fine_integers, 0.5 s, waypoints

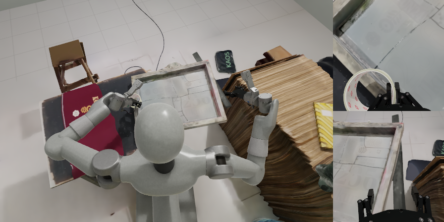R 457 -428 260, 74 31 -60, 38 -93 -1, 71. L 489 132 125, 45 -38 -81, -62 -78 2, 7. Camera -192 3 1244, 48 -3 -88, -7 -100 0
45730,-42832,26045,-26081,-5017,-13075,7060,48929,13220,12507,26399,-9176,8457,705

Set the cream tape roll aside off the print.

45730,-42832,26045,-26081,-5017,-13075,7060,53218,23407,11118,27356,-8383,8141,0
